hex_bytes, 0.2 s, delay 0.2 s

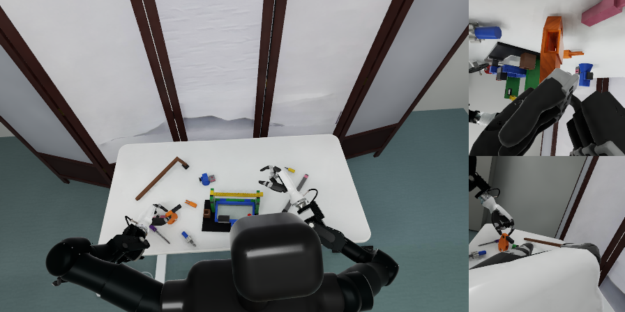R 94 921 546, -99 0 15, 15 -33 93, 38, tips -18 136 187, -13 185 188, -25 143 149, -46 148 144, -68 151 138. L -285 1095 465, 78 50 39, -50 11 86, 28, tips 44 117 189, 45 185 194, 49 130 148, 69 134 140, 89 138 129. Camera 1182, -1 82 57, 100 1 0

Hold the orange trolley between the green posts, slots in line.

8008008008008008008B38008008008008008008008008008008008008008008008028067FB800800800B0D800800800800800800800800800800800800800800800
